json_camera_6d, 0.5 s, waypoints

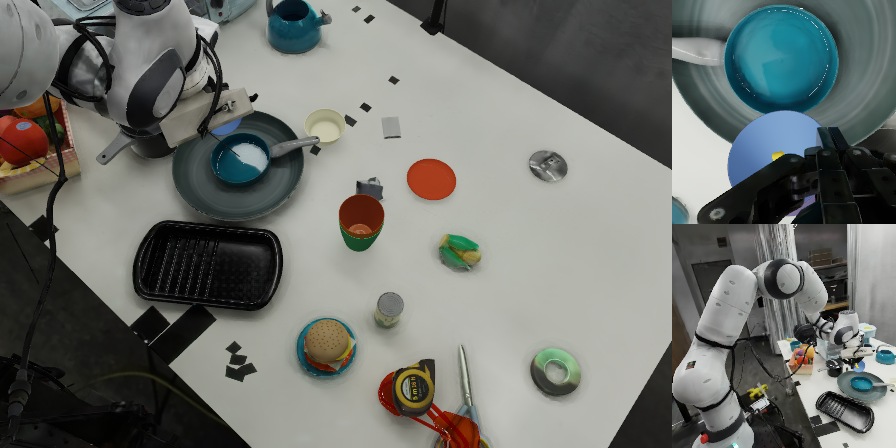R -231 -175 998, 0 29 96, -90 42 -13, 4. Camera 929, 1 -47 -88
{"arm": {"position": [-0.231, -0.175, 0.998], "rotation": [0.438, 0.860, -0.261, -0.899, 0.418, -0.131], "gripper": 0.004}}

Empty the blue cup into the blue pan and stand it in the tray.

{"arm": {"position": [-0.231, -0.175, 0.998], "rotation": [0.441, 0.856, -0.269, -0.897, 0.422, -0.127], "gripper": 0.000}}
